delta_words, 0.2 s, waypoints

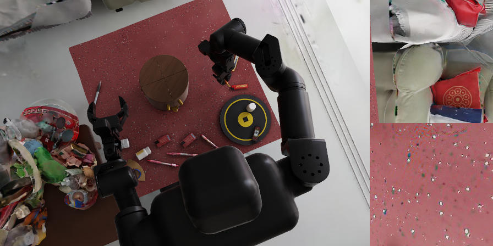R 180 1300 372, 17 97 -19, 74 0 67, 13. L -295 1077 244, -21 27 94, 98 -1 22, 94. Camera 1349, 0 99 13, 100 0 0

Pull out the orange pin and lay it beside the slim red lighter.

R right 0 tipaway 0 close 13
